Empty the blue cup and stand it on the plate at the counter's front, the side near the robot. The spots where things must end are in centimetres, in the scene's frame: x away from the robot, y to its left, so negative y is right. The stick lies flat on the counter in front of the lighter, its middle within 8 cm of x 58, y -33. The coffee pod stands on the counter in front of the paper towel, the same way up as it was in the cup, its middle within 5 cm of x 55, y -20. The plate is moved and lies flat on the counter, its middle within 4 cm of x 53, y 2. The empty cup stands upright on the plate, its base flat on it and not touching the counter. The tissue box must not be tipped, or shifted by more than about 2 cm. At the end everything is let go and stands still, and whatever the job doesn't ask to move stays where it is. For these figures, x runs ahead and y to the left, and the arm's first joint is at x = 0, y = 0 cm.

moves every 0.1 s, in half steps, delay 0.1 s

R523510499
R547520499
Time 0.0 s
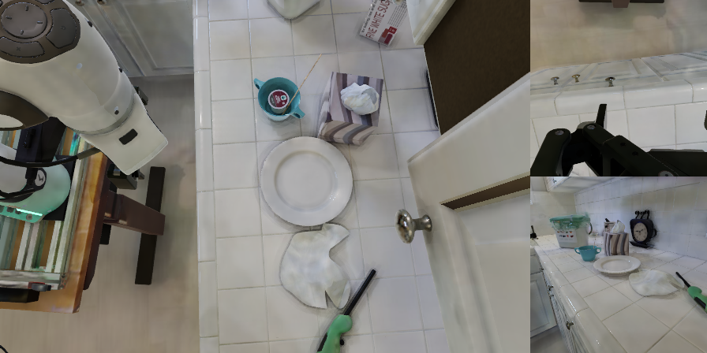C576 R447649297493600501505499600091e334563299

R573532496499502498500
R592538496
R603542494
R579530495
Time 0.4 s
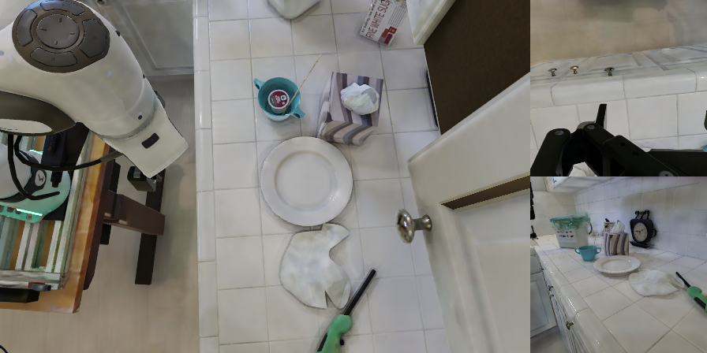C576 R457653297495600501505499600091e342561299

R581530494498504501500
R586530493
R595532492499506498500
R575524491
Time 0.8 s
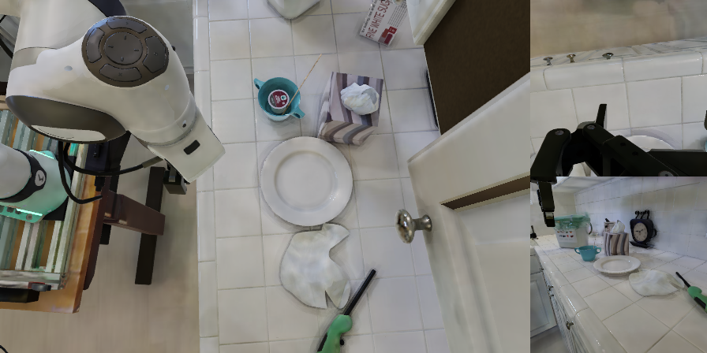C576 R468658297495600501505499600091e354559298

R579528490
R585532489498506501500
R597534488497506499500
R578528489497506499500
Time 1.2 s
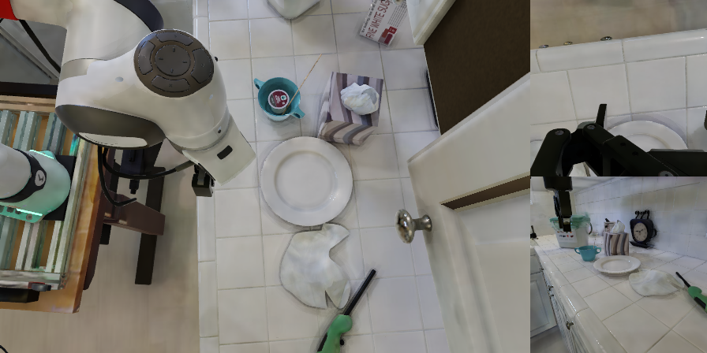C576 R478662297496600502507499600091e366559298

R581532486
R586534486
R595536485497506499500
R577530487497506499500
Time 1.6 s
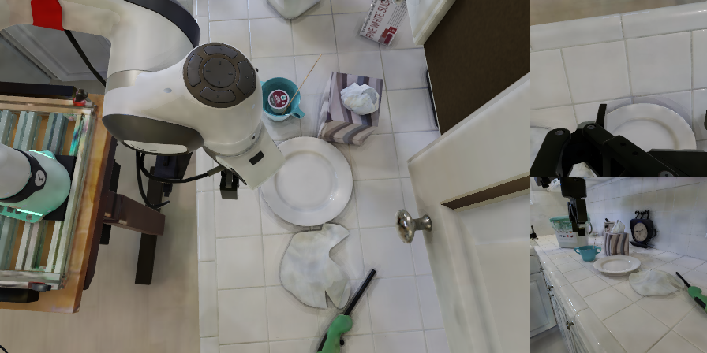C576 R488667297496600502508498600091e377561297

R581534486497506499500
R586536486497506499500
R596538484497506499500
R579530486
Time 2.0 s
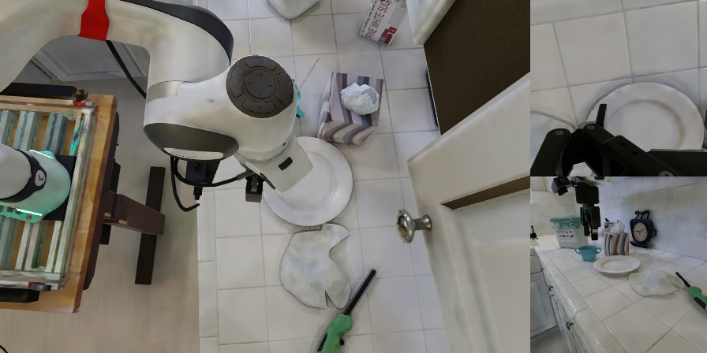C576 R499672296497600502509498600091e387564297

R583534485
R587536485
R596540484496504498500
R578532484494504499500
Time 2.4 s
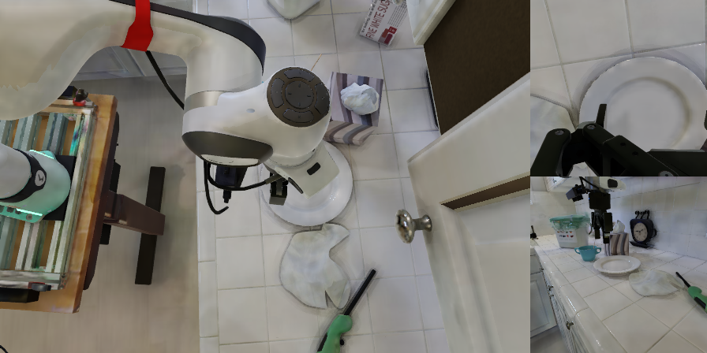C576 R509676296497600502510498600091e397569297

R580536485494506499500
R586538486496506500500
R597540486497506499500
R579534486
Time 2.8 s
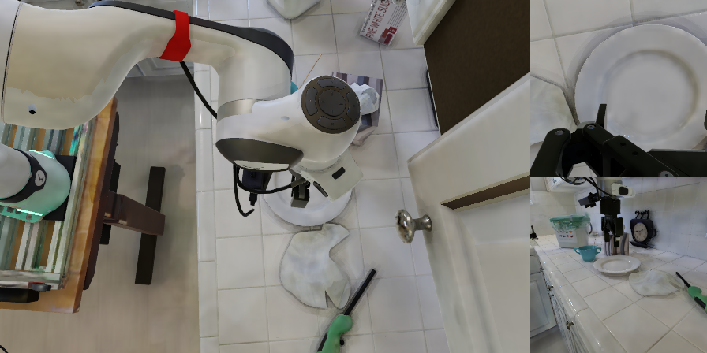C576 R520680295499600502511498599091e407575296

R579538486
R581540486497504502500
R590540486497506502500
R570532487497506502500
